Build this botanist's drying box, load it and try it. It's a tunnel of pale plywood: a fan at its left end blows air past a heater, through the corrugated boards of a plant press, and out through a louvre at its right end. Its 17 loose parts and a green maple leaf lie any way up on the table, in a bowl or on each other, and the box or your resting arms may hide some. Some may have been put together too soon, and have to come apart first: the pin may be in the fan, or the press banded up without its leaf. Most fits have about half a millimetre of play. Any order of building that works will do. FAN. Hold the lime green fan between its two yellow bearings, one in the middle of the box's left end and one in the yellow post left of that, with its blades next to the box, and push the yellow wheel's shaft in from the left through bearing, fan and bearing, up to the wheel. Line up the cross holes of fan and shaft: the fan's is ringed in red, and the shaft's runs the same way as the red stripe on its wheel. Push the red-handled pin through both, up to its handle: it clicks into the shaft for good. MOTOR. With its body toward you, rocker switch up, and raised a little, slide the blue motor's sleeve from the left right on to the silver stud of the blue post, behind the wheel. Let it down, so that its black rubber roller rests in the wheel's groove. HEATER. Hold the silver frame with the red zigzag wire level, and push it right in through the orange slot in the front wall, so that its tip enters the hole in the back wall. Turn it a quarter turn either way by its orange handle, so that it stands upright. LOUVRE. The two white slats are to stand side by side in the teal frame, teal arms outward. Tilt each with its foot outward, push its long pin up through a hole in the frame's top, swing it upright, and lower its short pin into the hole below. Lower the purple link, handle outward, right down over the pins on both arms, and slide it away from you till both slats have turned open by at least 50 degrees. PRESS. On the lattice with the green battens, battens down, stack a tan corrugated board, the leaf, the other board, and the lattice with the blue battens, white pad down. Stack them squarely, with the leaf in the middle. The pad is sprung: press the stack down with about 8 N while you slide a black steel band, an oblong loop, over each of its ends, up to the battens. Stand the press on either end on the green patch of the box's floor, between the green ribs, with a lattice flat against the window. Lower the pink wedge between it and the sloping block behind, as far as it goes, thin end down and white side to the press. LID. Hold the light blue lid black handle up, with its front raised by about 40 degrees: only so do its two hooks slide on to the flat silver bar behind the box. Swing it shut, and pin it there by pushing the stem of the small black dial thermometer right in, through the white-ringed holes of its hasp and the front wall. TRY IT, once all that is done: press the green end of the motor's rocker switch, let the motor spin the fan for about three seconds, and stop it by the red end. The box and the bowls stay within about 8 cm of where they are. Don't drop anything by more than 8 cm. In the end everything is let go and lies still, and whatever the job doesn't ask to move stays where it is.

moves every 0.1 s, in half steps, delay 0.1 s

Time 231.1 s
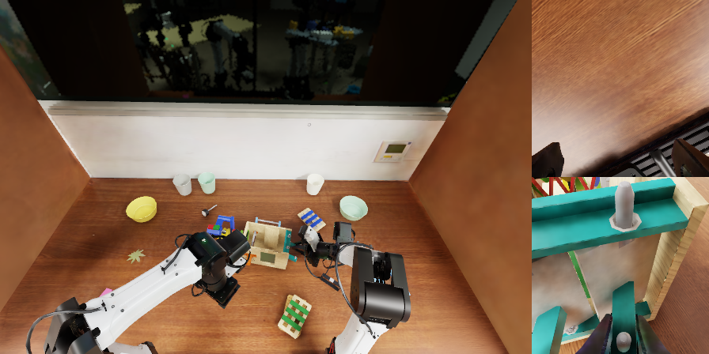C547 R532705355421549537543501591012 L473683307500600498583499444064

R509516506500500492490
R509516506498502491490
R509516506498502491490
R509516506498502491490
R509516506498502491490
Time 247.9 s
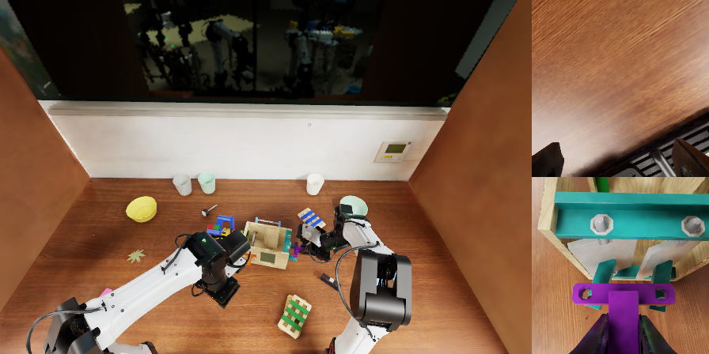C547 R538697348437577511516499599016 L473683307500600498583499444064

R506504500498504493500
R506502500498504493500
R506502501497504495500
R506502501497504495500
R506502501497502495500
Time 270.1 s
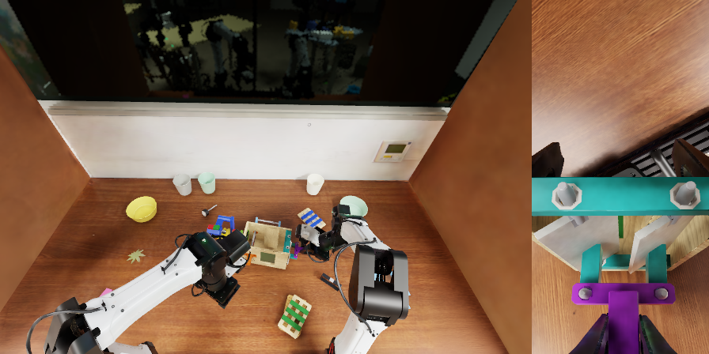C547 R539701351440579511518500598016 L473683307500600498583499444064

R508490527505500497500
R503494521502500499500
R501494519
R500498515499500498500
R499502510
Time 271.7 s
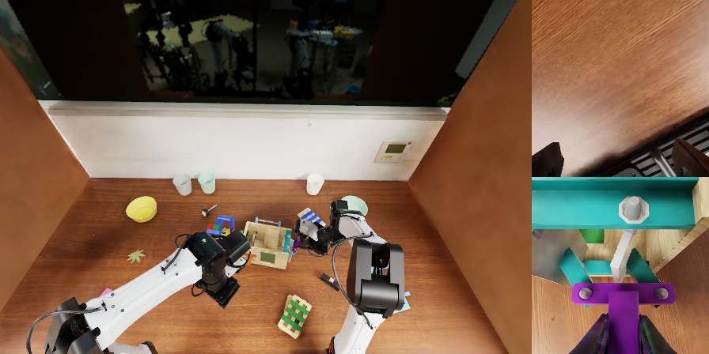C547 R538701355440579512518499598016 L473683307500600498583499444064

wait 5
R502500500500498498530
R502500500500498500530
R497496503501498502516
R495490505503498505500
R495488505503498505500
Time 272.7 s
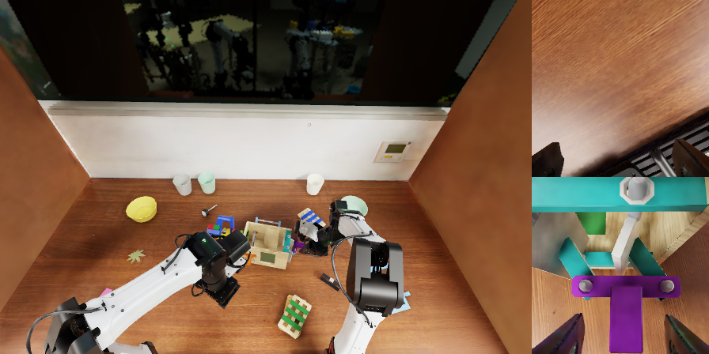C547 R539703355442581510518500598045 L473683307500600498583499444064

R495492503
R495494503
R496496501
R496496499
hold
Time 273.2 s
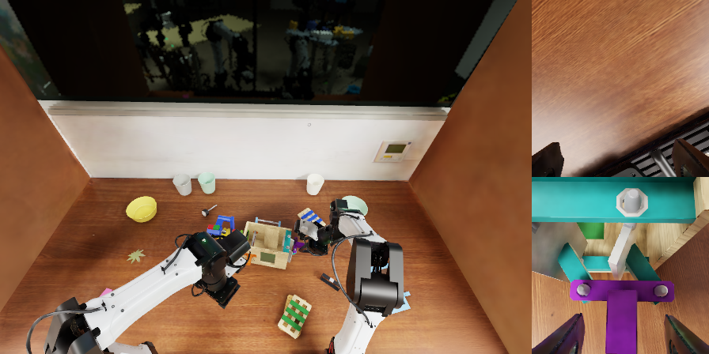C547 R539702355441580511517499599045 L473683307500600498583499444064

hold
hold
hold
R516476502506502500500
R530452504511502499500
R539438502511508497500
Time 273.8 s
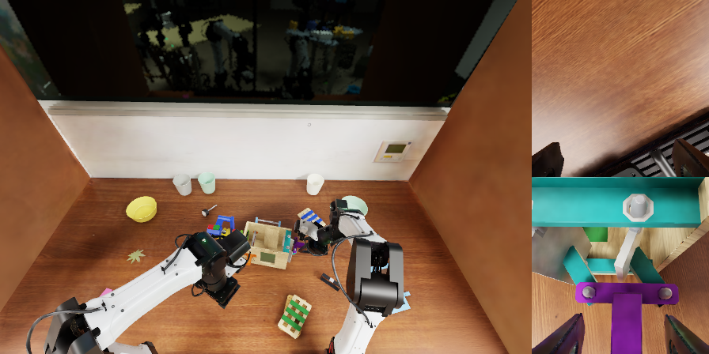C547 R539701354440579509516502599045 L473683307500600498583499444064

R546430499512516495500
R538446481505526495500
R532468463499536496500
R529482452493546496500
R531486452488554497500
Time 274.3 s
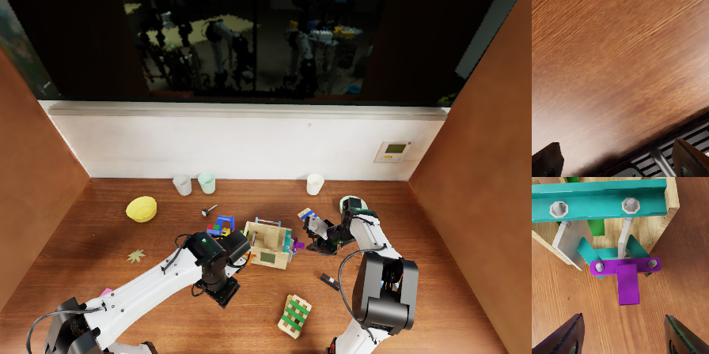C547 R545692351442579519528497596045 L473683307500600498583499444064

R531482458488558497500
R533482459488562497500
R533484459488562497500
R535486459486564497500
R537488460487564495500 L528512497
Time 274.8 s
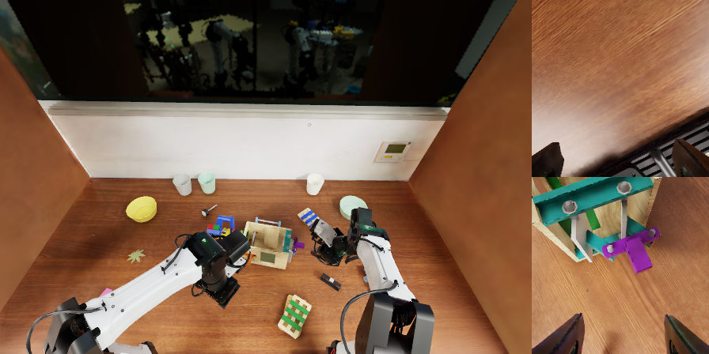C547 R548686344451580534556499583045 L473683307500600498583499444064

R537490460489566495500 L553522493498500500500
R535492461489562495500 L575528488498498500512
R530494462486558497500 L586522487499496498512
R527500468486548497500 L579510491503494495506
R525502467488546497500 L581508490504494493509
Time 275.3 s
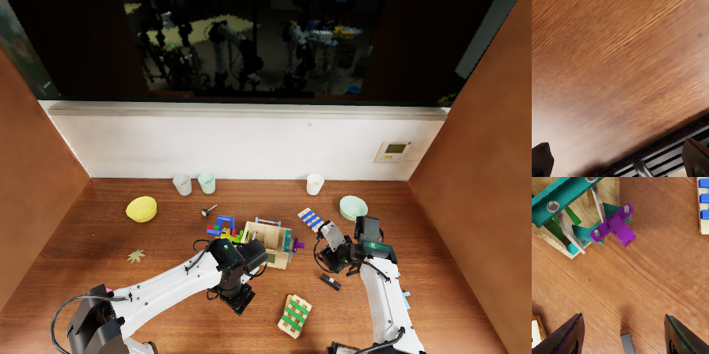C547 R552680338466582545580501560045 L483688304497600496582500442076

R524498469491546496500 L584510488502492492508
R522494471493542496500 L584510488501494494500
R524494471493544496500 L584512486501494494508
R526498470493546496500 L588512485502494492508
R526498470493544496500 L586512487502494492500
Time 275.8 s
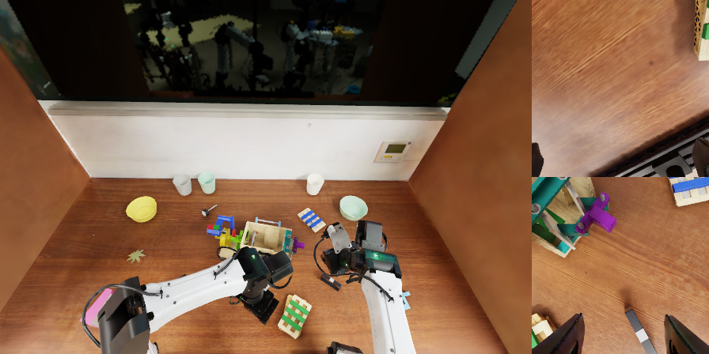C547 R555676334477584550592501540045 L498691301499600498582499442089

R527492474495544497500 L586514487501494494500
R528488478495544495500 L590516486501494494500
R529482483497542495500 L586514487501494494500
R528484487498540493500 L584516484501494494500
R527486490500536494500 L584514486502494492500
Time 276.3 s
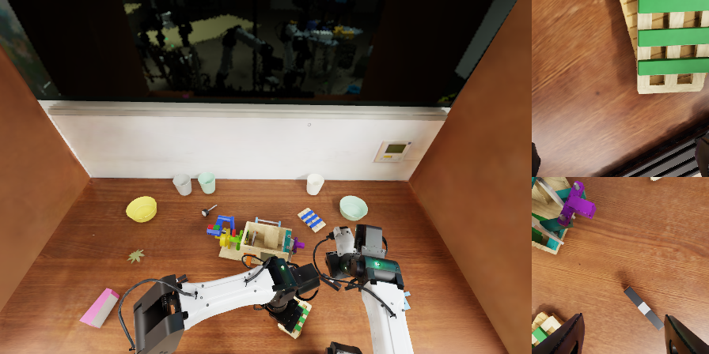C547 R558674329489586549599502517045 L516695298501600499582498443091

R525490492500530494500 L580514487502496492500
R522492495500524494500 L568512493501496496500
R517490498501516494500 L546506497
R515488500503512495500 L525502500
R512490501503510495500 L513500499
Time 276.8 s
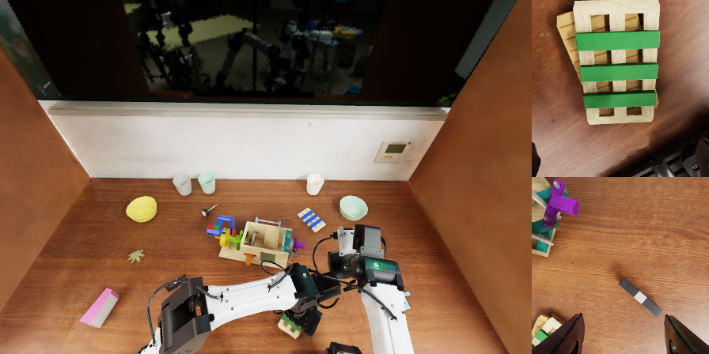C547 R559674328494588548600503507045 L527698296504600500583497444091

R512490501503508495500 L511498499
R510490501503506495500 L511500499
R506492500503504497500 L511500499
R504496501 L507500498
L505502497
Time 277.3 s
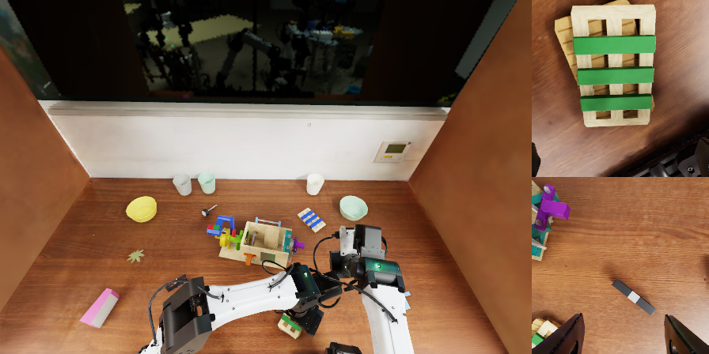C547 R561673328498587549600501504045 L528698297505600500583496445091

hold
hold
hold
R498500501502498500500
hold
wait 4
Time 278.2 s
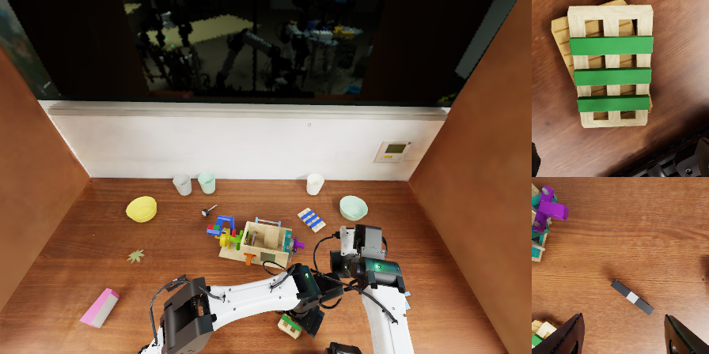C547 R561673328498587550600500503045 L529698296505600500583496445091

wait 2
R499504498
R499504498
R499504498
R500506498
R500504498
R499506498
R499506498
R500506498
R500504500
hold
L499510498
L499518496501500504500
L495524495500500506500
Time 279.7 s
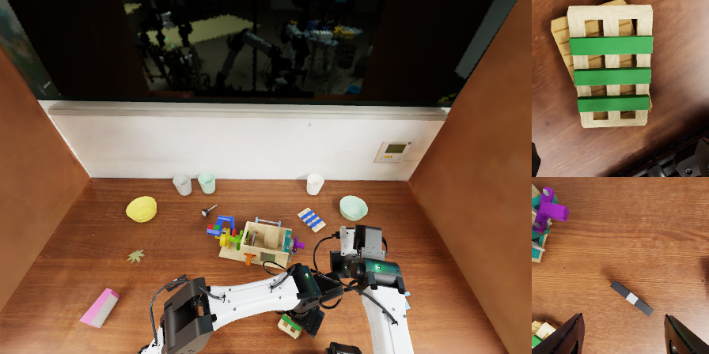C547 R561673328498587550600500504045 L529698296505600500583496445091

L495528495500498506500
L494522499
L492520500501498504500
L488526499500498506500
L486530498498498508500
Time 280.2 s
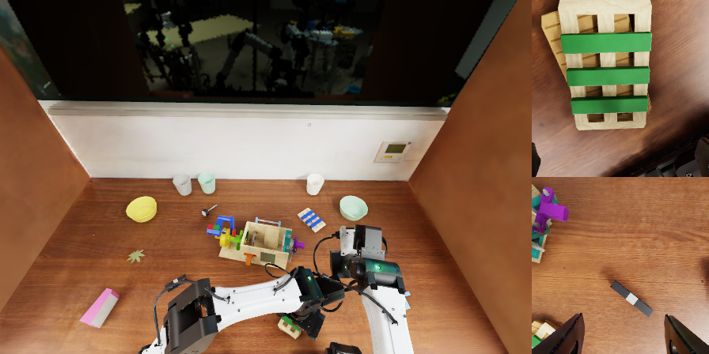C547 R561673328498587550600500504045 L529700295503600500583497445091

L486528498498498508500
L486526498500500508500
L488522499500500506500
L488520499500500506500
L488520499500500506500
R497500497 L488520499500500506500
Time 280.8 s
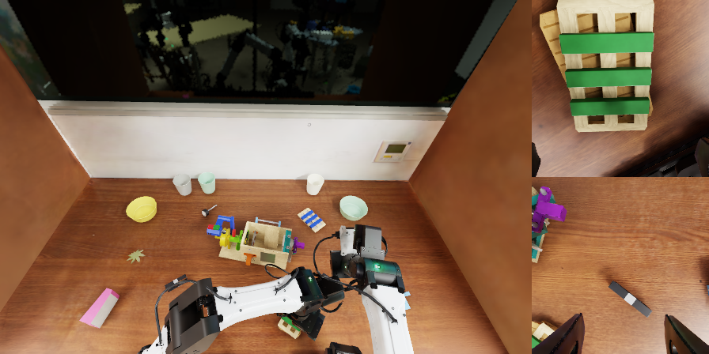C547 R561673328499587550600499504045 L529702295502600499583498445091

L488518499
L492510500
L496502501
L500496502
L500496502
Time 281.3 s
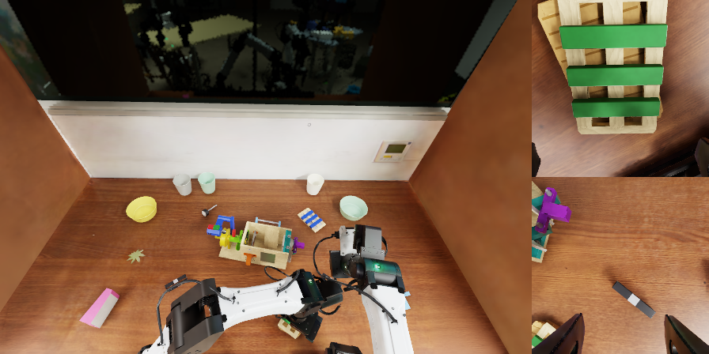C547 R561673328497587550600500505045 L527704295499600499583500445091

L500496502
L500496502
hold
L500496500
L502496500
L502496500
L502496500
L502496500
L502496500
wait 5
L500512502498498500500
L498528501
L496528501
L490534498497500505500
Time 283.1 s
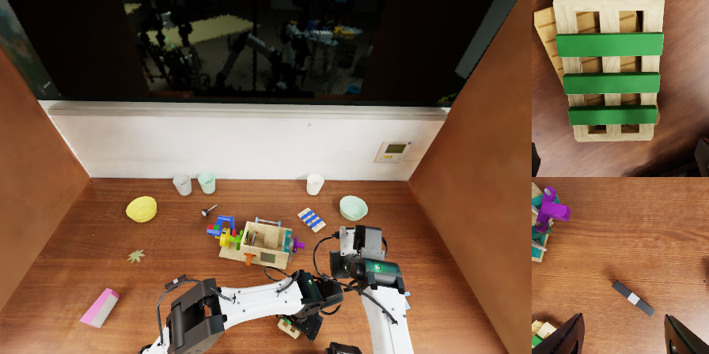C547 R561673328498587550600500504045 L528706295500600500583500445091

L494536499
L492540498
L490542498497500505500
L488542497496500507500
L490542498496500507500
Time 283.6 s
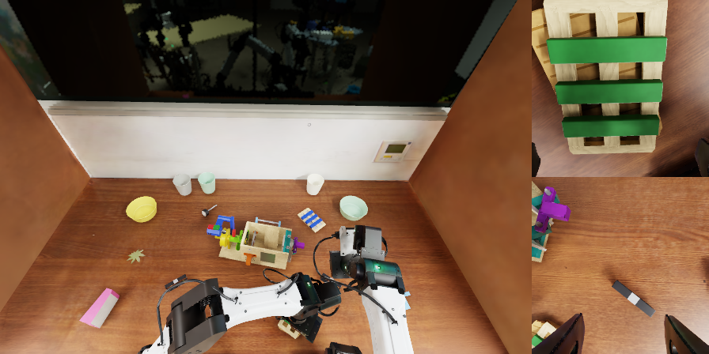C547 R561673328498587550600500504045 L528709295502600500583499445091

L492542500497500505500
L494542500
L490536498497500505500
L490530498496500507500
L488526497496500507500
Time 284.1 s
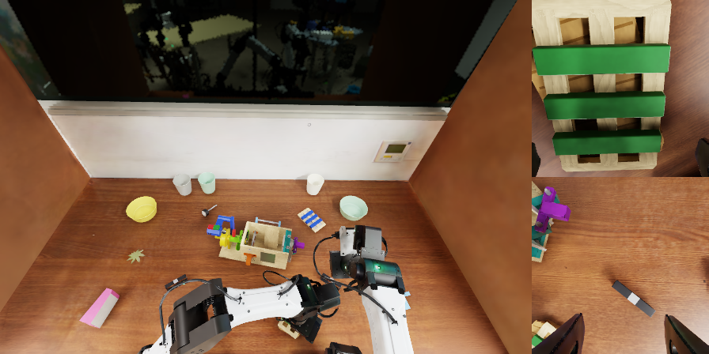C547 R561673328498587550600500504045 L529712295503600500583498445091

L490524498497500505500
L490522498497500505500
L490522498497500505500
L492520498497500505500
L495514497
